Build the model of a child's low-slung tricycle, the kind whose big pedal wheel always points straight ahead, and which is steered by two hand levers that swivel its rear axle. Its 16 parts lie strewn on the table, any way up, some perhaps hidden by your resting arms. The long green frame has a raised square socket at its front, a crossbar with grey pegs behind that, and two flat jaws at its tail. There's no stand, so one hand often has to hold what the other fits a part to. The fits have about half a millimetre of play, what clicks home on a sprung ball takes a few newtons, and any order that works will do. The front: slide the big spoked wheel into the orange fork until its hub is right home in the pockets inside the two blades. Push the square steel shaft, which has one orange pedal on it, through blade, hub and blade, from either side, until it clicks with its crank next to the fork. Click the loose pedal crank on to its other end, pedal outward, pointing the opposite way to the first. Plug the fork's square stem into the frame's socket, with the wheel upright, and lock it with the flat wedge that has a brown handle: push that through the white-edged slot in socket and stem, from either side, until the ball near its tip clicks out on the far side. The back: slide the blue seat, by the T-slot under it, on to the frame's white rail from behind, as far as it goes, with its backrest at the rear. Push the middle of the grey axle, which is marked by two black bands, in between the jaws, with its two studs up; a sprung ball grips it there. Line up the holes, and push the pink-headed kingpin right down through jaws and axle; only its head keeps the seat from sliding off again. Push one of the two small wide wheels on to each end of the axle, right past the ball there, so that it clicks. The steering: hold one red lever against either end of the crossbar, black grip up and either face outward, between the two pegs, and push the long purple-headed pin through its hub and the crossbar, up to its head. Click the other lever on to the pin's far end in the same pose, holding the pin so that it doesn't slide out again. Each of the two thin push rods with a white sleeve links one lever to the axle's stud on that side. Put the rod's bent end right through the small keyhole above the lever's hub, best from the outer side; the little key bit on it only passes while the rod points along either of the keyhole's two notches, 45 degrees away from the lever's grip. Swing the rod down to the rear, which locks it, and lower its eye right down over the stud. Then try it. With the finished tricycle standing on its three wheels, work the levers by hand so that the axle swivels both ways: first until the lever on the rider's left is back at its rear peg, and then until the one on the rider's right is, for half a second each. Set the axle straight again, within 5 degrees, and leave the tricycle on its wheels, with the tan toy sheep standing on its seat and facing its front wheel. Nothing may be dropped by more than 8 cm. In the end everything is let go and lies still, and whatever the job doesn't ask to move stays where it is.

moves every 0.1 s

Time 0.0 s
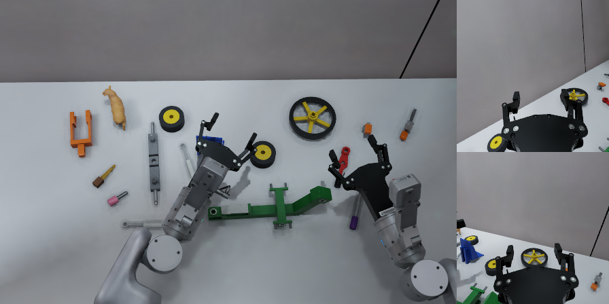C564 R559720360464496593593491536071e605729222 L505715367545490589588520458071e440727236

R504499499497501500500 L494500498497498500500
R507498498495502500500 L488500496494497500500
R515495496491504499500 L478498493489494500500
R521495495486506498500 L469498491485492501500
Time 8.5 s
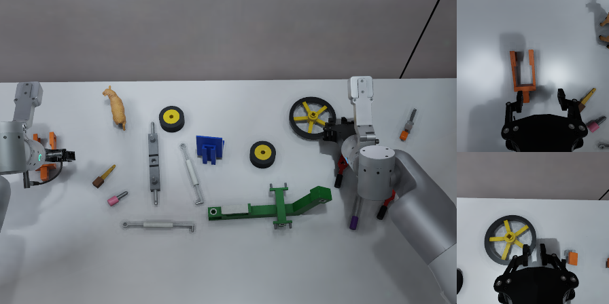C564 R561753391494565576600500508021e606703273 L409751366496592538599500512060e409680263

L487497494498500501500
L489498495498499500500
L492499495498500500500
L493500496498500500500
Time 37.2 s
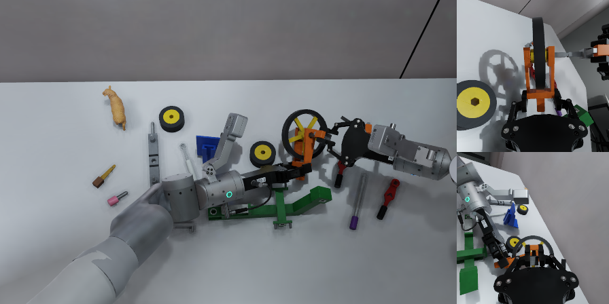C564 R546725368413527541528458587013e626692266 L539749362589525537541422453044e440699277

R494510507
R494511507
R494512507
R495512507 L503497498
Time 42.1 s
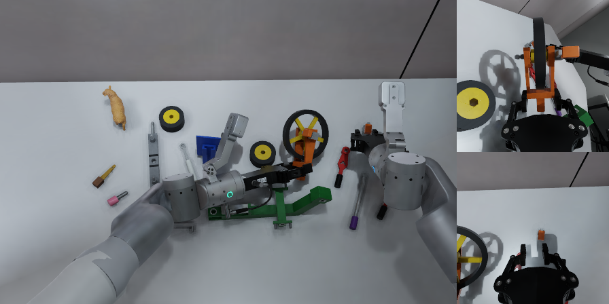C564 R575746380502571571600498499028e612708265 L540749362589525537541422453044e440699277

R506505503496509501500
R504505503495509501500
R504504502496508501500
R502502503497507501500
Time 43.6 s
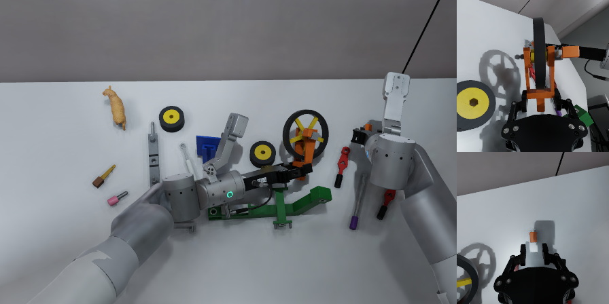C564 R578750383512577563598499482028e603708270 L540749362589525537541422453044e440699277

R503518513
R503519513500499500500
R502514510
R502509506
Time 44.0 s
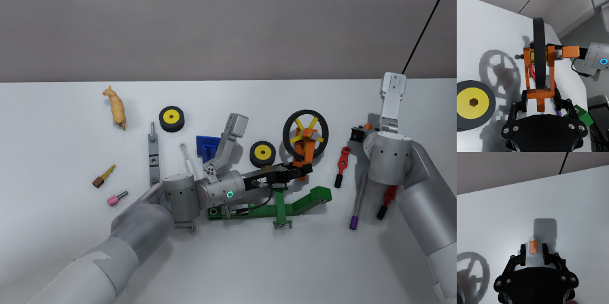C564 R579757388512577563598499483028e602706273 L540749362589525537541422453044e440699277

R500504504500500500478
R500503503500500500478
R500501502500500500480
R500500500500500500487
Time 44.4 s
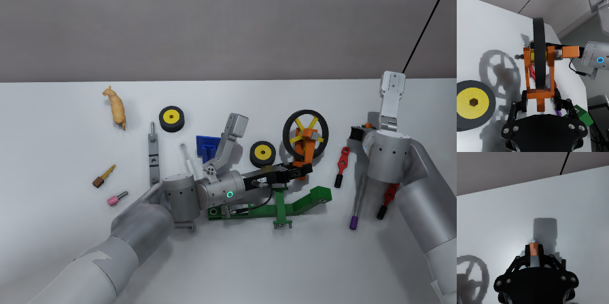C564 R579758389512577563598499482013e601706274 L540749362589525537541422453044e440699277

R500500500500500500487
R499501500500500500487
hold
R500496500
R500492500
R500484500
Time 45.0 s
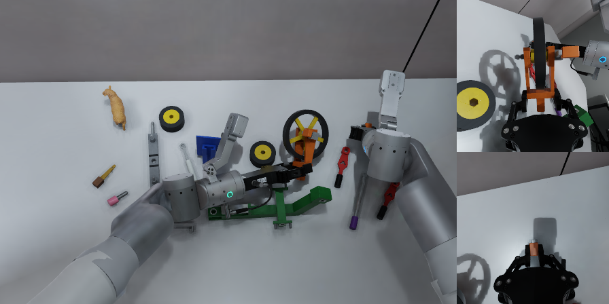C564 R578756388512577562598499482013e601706274 L540749362589525537541422453044e440699277

R501478501
R502480502
R504484502
R505492500
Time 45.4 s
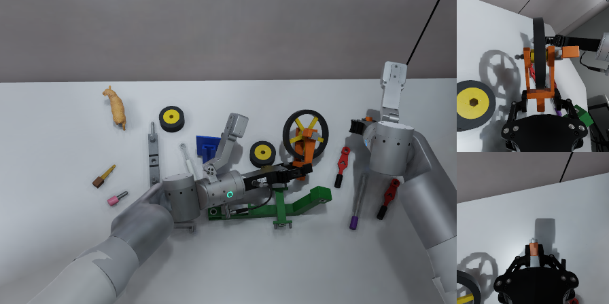C564 R577750388511577562599500483013e601705275 L540749362589525537541422453044e440699277

R505496501
R505499500
R505499500
R505500500
R505500500
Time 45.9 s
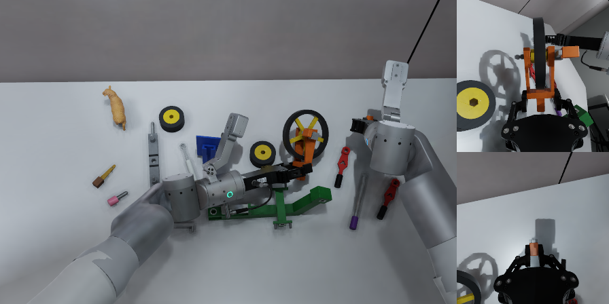C564 R578749389511577563598499483013e601705275 L540749362589525537541422453044e440699277

R504499500
R502499500
hold
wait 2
R498500498500498503490 L493495500504500501490
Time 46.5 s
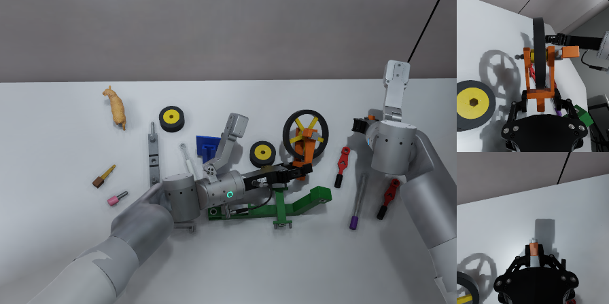C564 R578749389511577563599500483013e602705274 L539748362589525537541423452044e439699277

R496500495501497506490 L485490501507501503490
R495500491501495510490 L476484501509502504490
R492500489500494512490 L472478502512503505490
R495499491501495510490 L473480502511502505490
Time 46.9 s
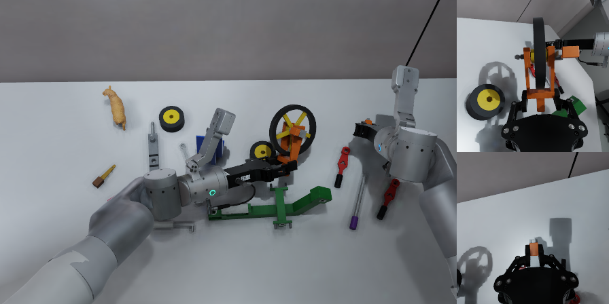C564 R576748385495577564598514490013e608706270 L530743362589525538545433441044e431695275

R493499491501495510490 L473480502511502505490
R492500489500494512490 L472479501512503506490
R493499490501494511490 L472479503511502505490
R494500489501495510490 L472478503512502505490
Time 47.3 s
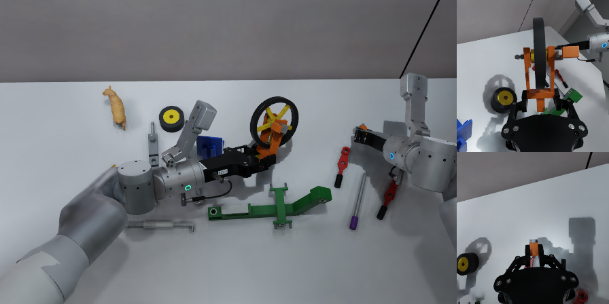C564 R572747381478574563595530499013e613707265 L519735363588526539547447429044e423689272

R492500488500494512490 L471478501513503506490
R494500490500495511490 L473479502511502505490
R494499488501494512490 L473479503513502506490e484492489
R489498485501492516490 L473478502516503507490e484492489
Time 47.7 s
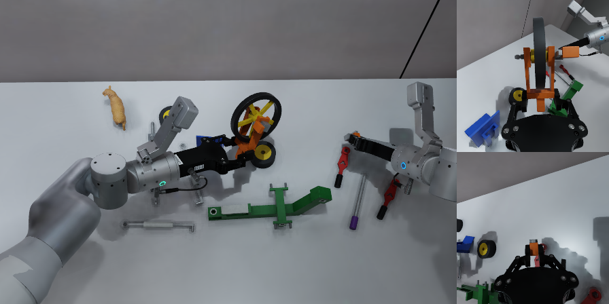C564 R568746376458567561587548508013e618708260 L508727363587527540548466419044e416684269

R492500484501492516490 L473477503517503506490
R492501485501492516490 L476480502517504508490
R492502485500492516490 L478481502517504508490
R492502485500492516490 L478480503518503508490
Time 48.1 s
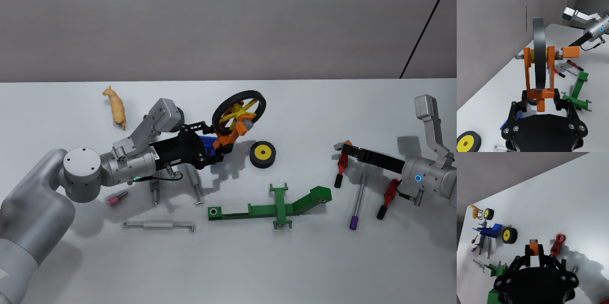C564 R563744370434552555571568520013e622707256 L498719364587526542545494411044e411680265

R492502484500492516490 L478481503518503508490
R493502484500493516490 L479481502517503507490
R493502485500493516490 L481483502517503507490
R492503484500492516490 L484485502517504508490
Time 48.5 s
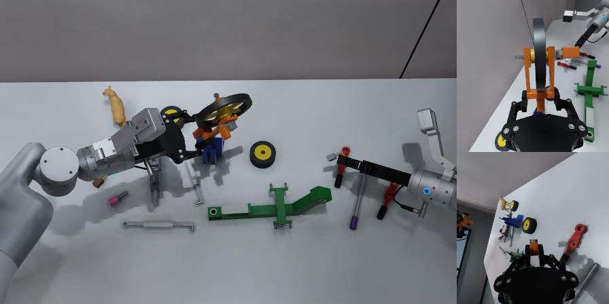C564 R559743363418533546549583528013e623707255 L490713364586525544540522411044e408677262

R491502486500492515490 L486486502517504508490
R488500488500492515490 L486486503517503508490
R487499497500494511490 L486486503517503508490
R489499506500497507490 L487486503517503508490
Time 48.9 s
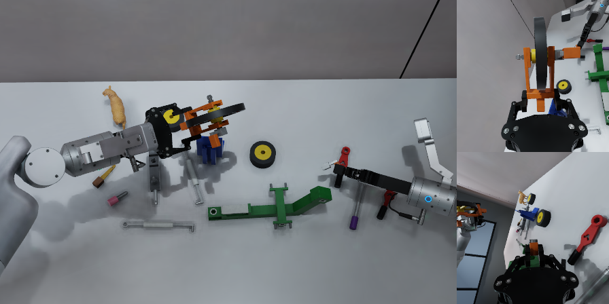C564 R556743359409517538530590532013e620707259 L485708365586524545530548418044e406675261

R490496510500499504490 L488487503517503507490
R493498510 L488487503517503507490
R495499505 L491489503517503508490
R496500502 L493489503517503508490
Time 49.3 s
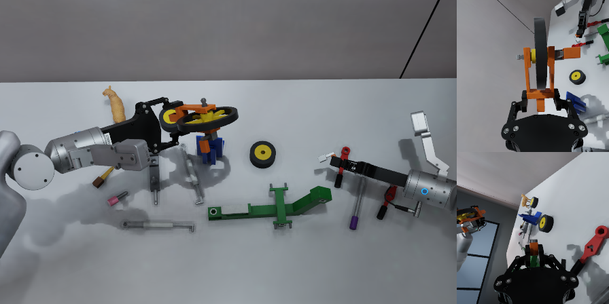C564 R555742363409515538529590532013e617707262 L481704365585523547519570431044e405673259

R496501500 L495490503517503507490
R496500500 L495490503517503507490e500504498
R496499499 L496490503517503507490e500504498
R496500499 L496491503517503507490
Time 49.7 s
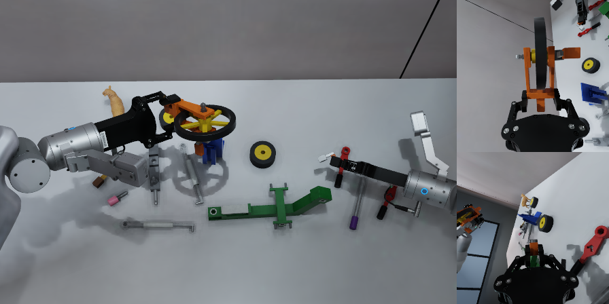C564 R554742363409515538528590532013e617707262 L479700366585521548506587451044e405674259

R497500499 L498494502517503508490
R498500500 L499493502517503507490
L502494501516504507490
L504496502516504507490
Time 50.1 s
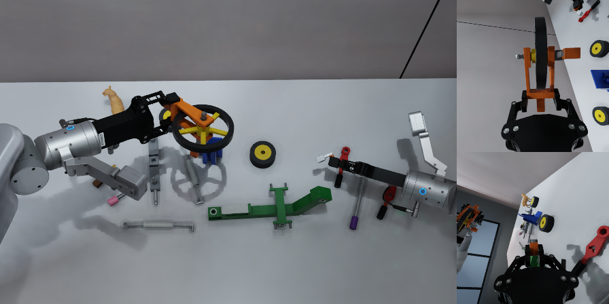C564 R554742363409515537528590532013e617707263 L479699367585520549493596474044e405674259

L507496502517504507490
L508496501517504507490
L508497500517504507490
L509497500517504506490
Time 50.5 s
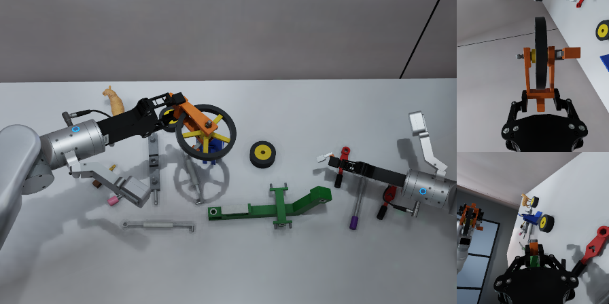C564 R554742363409515537528590532013e617707263 L481698367586517548480598500044e405675260

R501500500 L511498501517504507490
L513500501516504507490
L516500501516504507490
L517502501517504507490
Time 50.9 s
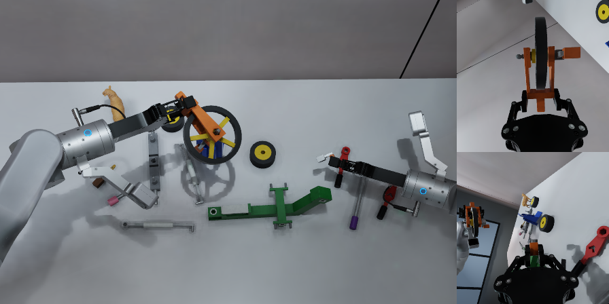C564 R554742363408515537528590532013e617707263 L485699368586516548469592525044e407676261

L518501500517505507490
L518502500517504507490
L518503500517504507490
L519504499516505507490
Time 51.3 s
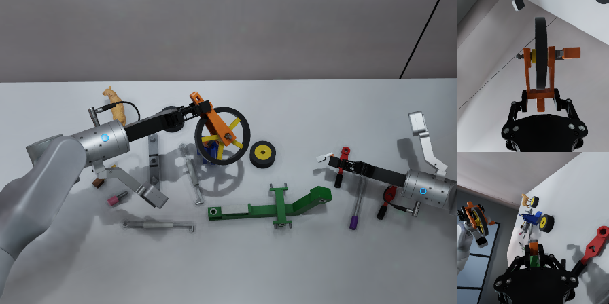C564 R554742363408515537528590532013e617707263 L491700368587514547461578549044e409678263

L522506500516505507490
R501500500 L524507501517504507490e509510508
L526508500517504507490e510510508
L527508499517504507490
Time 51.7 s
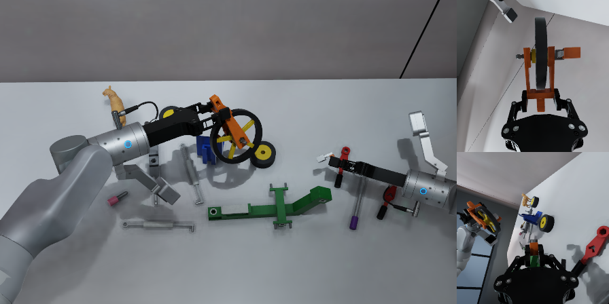C564 R554742363408515537528590532013e617707263 L499704369588513546456558569044e412681266

L527508499517505507490
L527508498516505507490
R501500500 L529511500516504507490
L533513500517504507490
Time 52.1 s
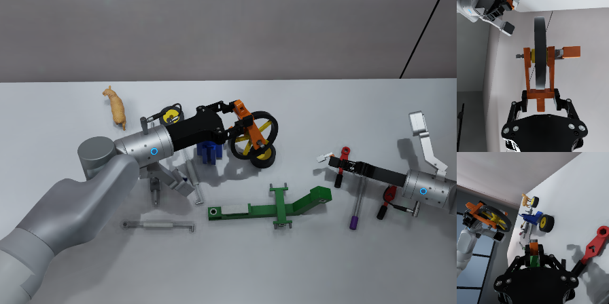C564 R554742363408515537528590532013e617707263 L510708369589512544455533583044e417683270

R501500500 L535515499515504507490
L536516499513504506490
L530512499510504504490
R501500500 L531513499510503505490
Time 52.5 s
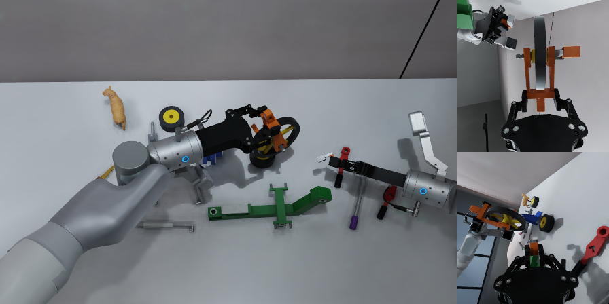C564 R554742363408515537528590532013e617707263 L522714369590513542456513589044e424685275

R501500500 L533515500513503506490
R501500500 L531512498511504504490
R501501501 L527511499509503503490
R501501501 L523510500508502504490
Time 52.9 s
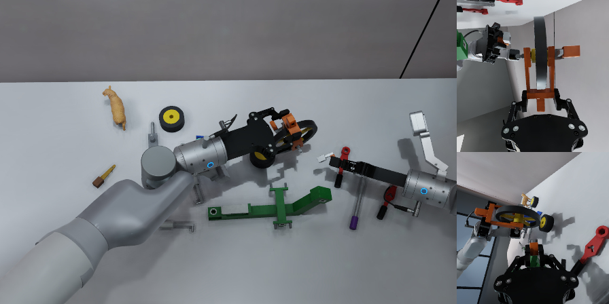C564 R554742363408515537528590532013e617707263 L532719370590513541459496591044e431688279

R500500500 L522509499507502503490
L518506499506502502490
L515505499505501502490
L510503499503501501490
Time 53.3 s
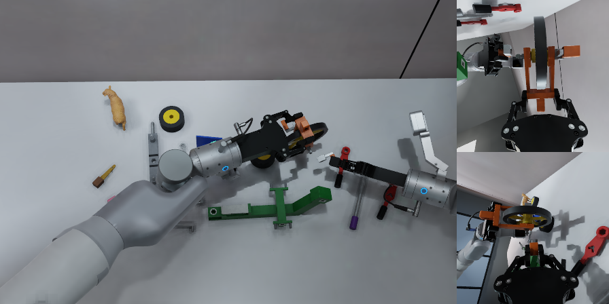C564 R554742363408515537528590532013e617707263 L538722370590514540461487591044e435689281

L509501499502501500490
L508502500503501501490
R501500500 L510502499503501501490
L509502499503501501490
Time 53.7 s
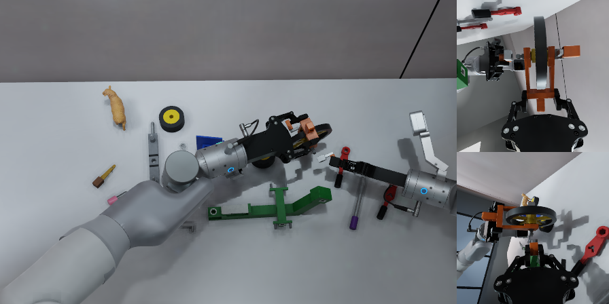C564 R554742363408515537528590532013e617707263 L541724370590514540462483591044e437689282

L509501499503501500490
L508501499502501500490
L506500499
L503499499
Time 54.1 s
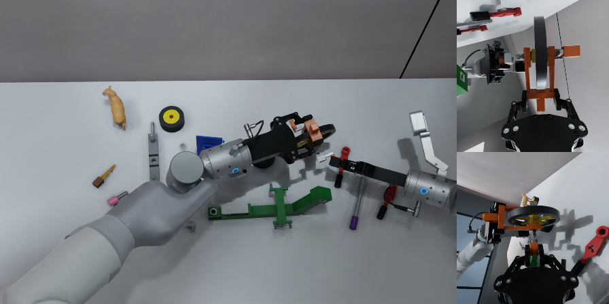C564 R554742363408515537528590532013e617707263 L543725370591514540463481591044e439689282

L502499499
L502499499
L502499499
L502499499
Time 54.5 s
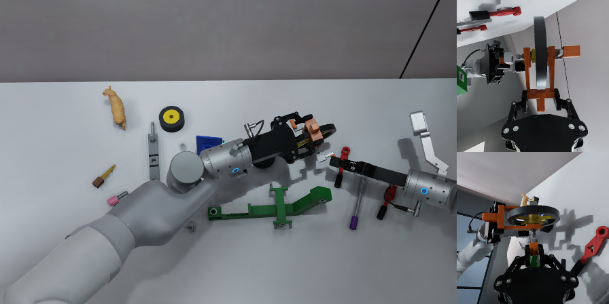C564 R554742363408515537528590532013e617707263 L543724370591513540463481591044e439689282

hold
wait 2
R500500501499500501490
hold
R498500502498499501490
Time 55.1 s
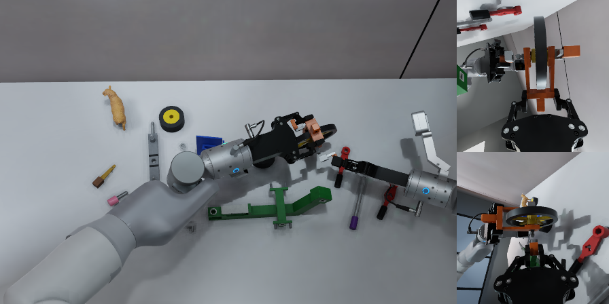C564 R555742363408515537528591531013e617706263 L543724370591513540463481591044e439689282

R496500503497498501490
R495500504
R495499504
R495499503
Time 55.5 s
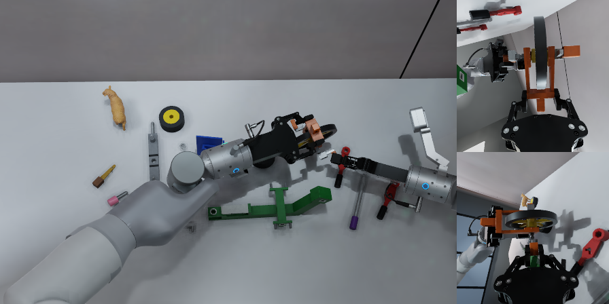C564 R555742364408516536527592530013e615705266 L543724370591513540463481591044e439690282

R495499503
R496499503
R496499502
R496499502
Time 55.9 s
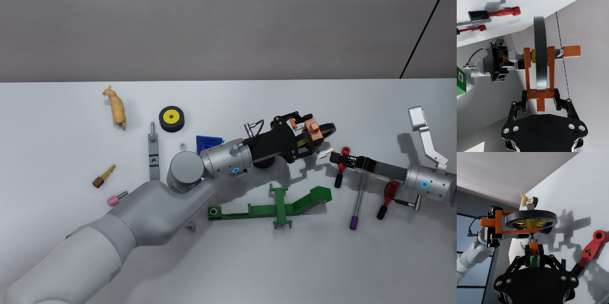C564 R554742365408516536527592529013e614705267 L543724370591513540463481591044e439689282

R496499501
R496499501
R497499501
R496498501
R497498501
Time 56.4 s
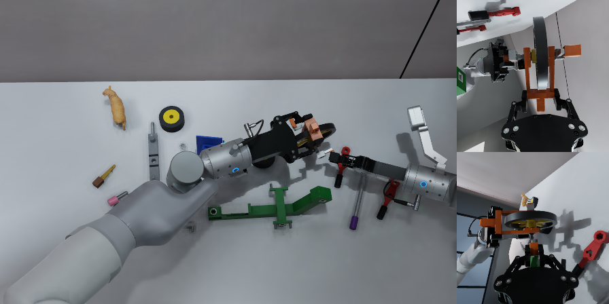C564 R554742365408515536527592529013e614705267 L543724370591513540463481591044e439689282

R498499501
hold
L498501502
L498501502
L498500502
L498500502
hold
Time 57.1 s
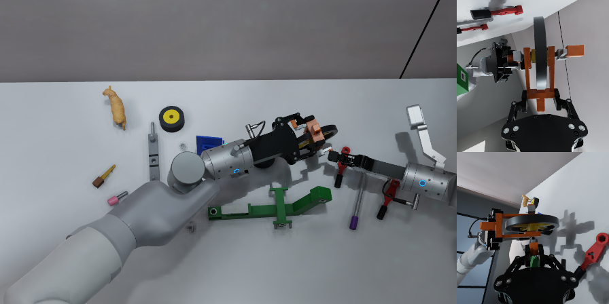C564 R553742366408515536527592530013e614705267 L543724369591513539463481591044e439690282

hold
R499500501
R499499503
R498498505
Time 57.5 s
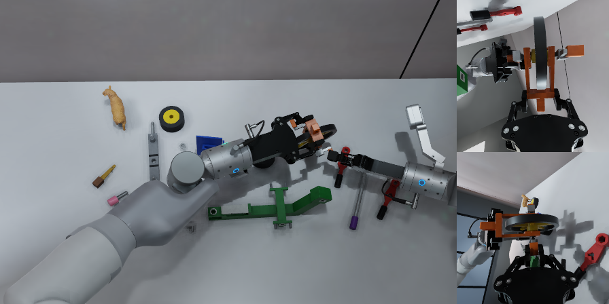C564 R553742366408515536526592529013e613705268 L543724370591513540463481591044e439690282

R498498506
R498498506
R499498505
R499499503
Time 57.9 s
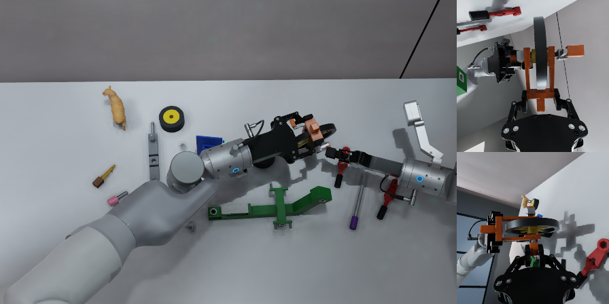C564 R552742368408515535526592529013e612704270 L543724370591513540463481591044e439690282

R500499502
R501499501 L501500498
R501499499 L501500498
L502500499
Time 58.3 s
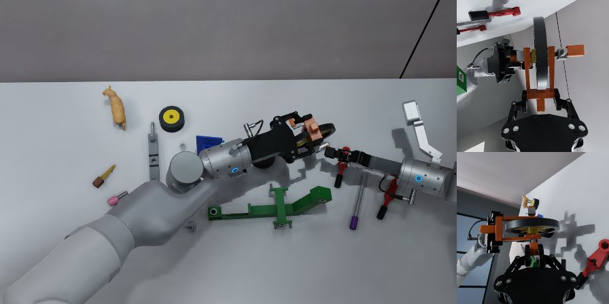C564 R552742367408515535526592529013e611704270 L542724370591513540463481591044e439689282

R502499500 L502500499
R503499501 L502500499
R503500500
R503500500
hold
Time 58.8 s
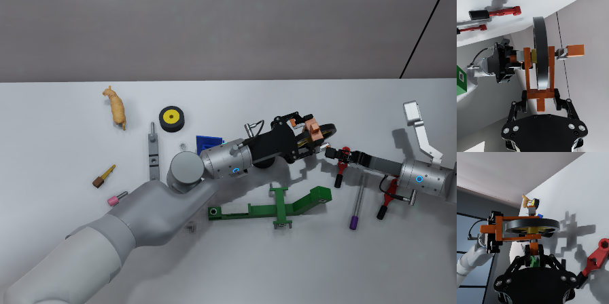C564 R552742367408515535526592529013e612704269 L543724370591513540463481591044e439689282

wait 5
R500500500500500500514
R501499500500500500509
R505499498500500500506
R508499496 L497501503
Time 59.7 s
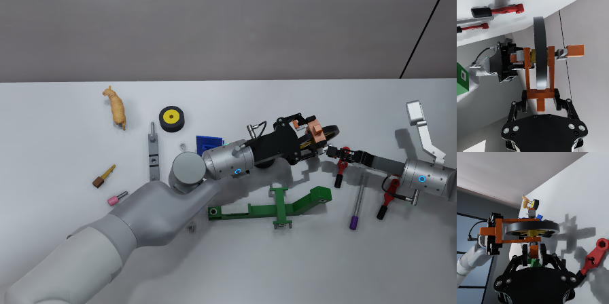C564 R554741367408515536527592530022e613704269 L544724369591513539464481591044e439690282

R516498492 L496501503
R522496489 L497501502
R521496487502498498509 L492496501
R513496484504496496509 L486490501
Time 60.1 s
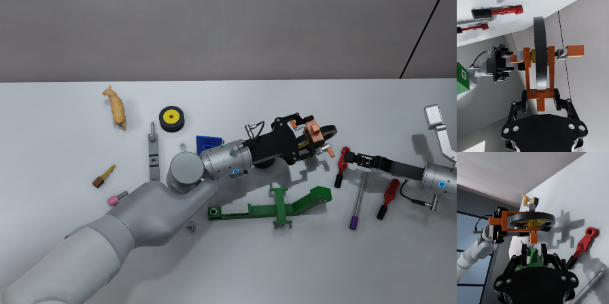C564 R562739363408516535528590532027e619703265 L542724369591513539464481591044e438689282

R502496481506493492506 L477482502
R495497479508490490500 L472476502
R494497486506493494500 L479482503
R494496486506493493500 L484487502
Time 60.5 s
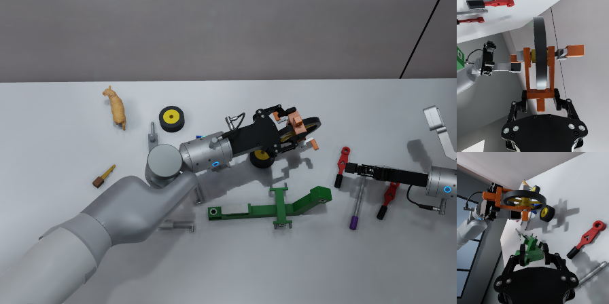C564 R561738356407523527534583544030e624700262 L534717369591514539463481591044e431686280

R493496481509490489500 L486487499
R492496479511488488500 L489490501
R491495481511488489500 L496495502
R491496483511488489500
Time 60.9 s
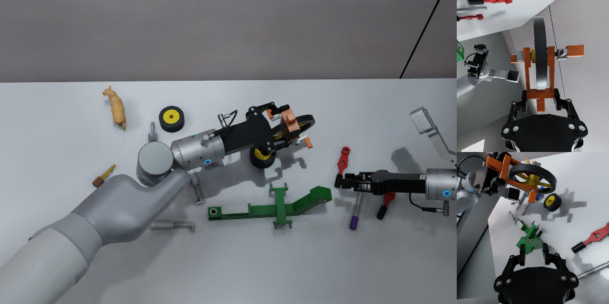C564 R558737349408536517538569562030e629696260 L531715370591514540463481591044e429684279

R491496484511488489500
R492496485511488490500
R492497486511488490500
R492498487511489490500
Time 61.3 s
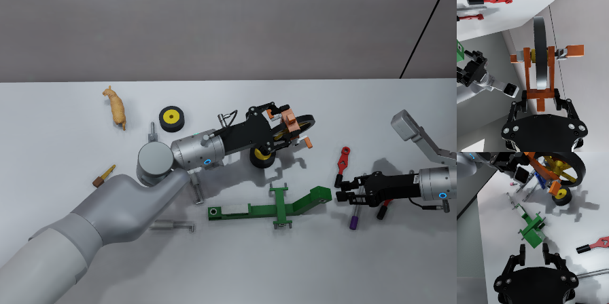C564 R555736343412547509536551578030e631693261 L531715370591513540463481591044e429684279

R491497487511488490500
R492498487511488490500
R492497488511488490500
R493498489511488490500e504485505
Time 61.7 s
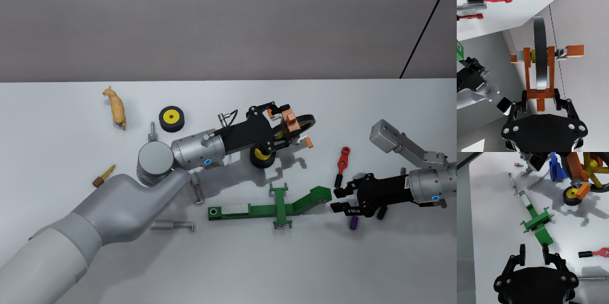C564 R552735338419559503528533590030e633689261 L531715370591513540463481591044e429684279

R492498489511487491500e504485505
R494500490511488490500
R492499490511488490500
R492499491512487490500
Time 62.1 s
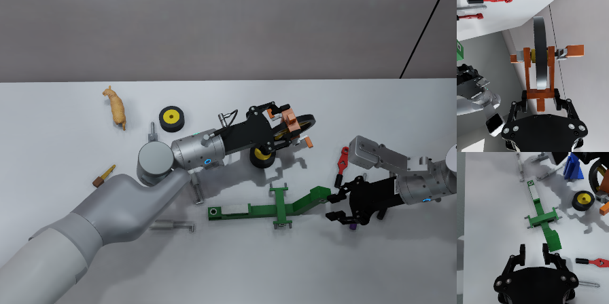C564 R550735335428570501514513598030e633684263 L531714370591513540463481591044e429684279

R492500492511487491500
R492500492511487491500
R491500492511487491500
R490499492510486491500
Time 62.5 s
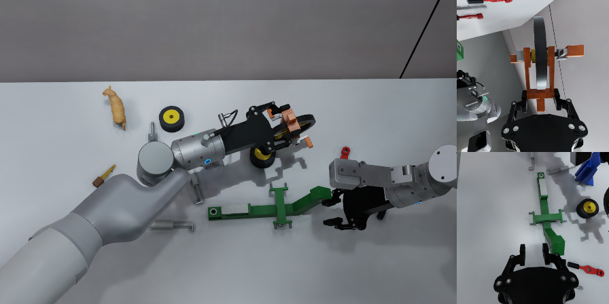C564 R548736332438579501497496600030e633681265 L531714370591513540463481591044e429684279

R489500492510486491500e498485509
R488500493511486491500e497484510
R491501495511486491500
R490501496511486491500
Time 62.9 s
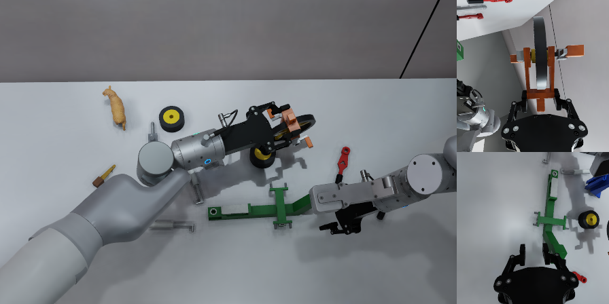C564 R546736331449586504477482596030e632676268 L531714370591513540463481591044e429684279

R489502495510486491500
R489502495510486491500
R490502495510486491500
R489501496510486491500e492485511
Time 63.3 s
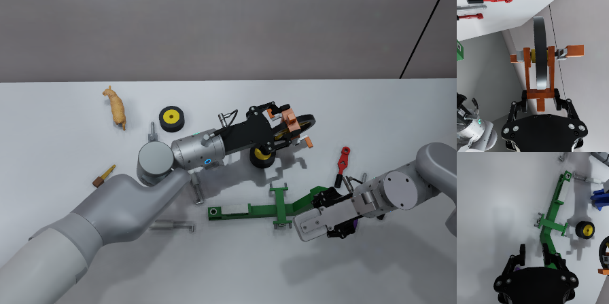C564 R543737330458591508458473587030e630674271 L531714370591513540463481591044e429684279

R489502497510485491500e491483512
R491503499510485490500
R491503499510486490500
R490503499510486490500
